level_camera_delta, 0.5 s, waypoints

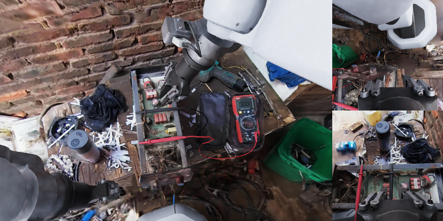R -11 490 265, -42 91 -8, -16 1 99, 25. L -118 527 32, 33 94 7, -92 33 -22, 39. Camera 772, 0 90 43, 100 0 0

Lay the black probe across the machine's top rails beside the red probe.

R556460511501501501501 L500500500500500500501
